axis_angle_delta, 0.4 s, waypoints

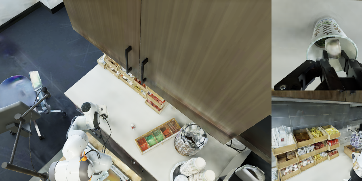R 301 219 113, 29 0 -96, 0 100 0, 27. Camera -15 -375 1722, 35 29 -89, 64 -77 0

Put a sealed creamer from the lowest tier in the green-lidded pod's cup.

position: 0.3 -0.3 -1.4; rotation: -0.05 -0.96 -0.28 2.0; gripper: 2.6
